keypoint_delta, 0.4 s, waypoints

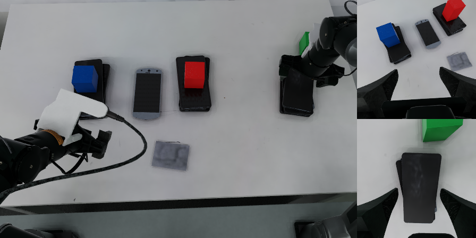R 319 681 407, 3 99 13, 98 0 -22, 92. L -190 610 238, 20 83 53, 94 0 -35, 93. Camera 728, 1 92 40, 100 -1 0

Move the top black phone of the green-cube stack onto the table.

R500504500504500499495500501 L500500500504500498496500502
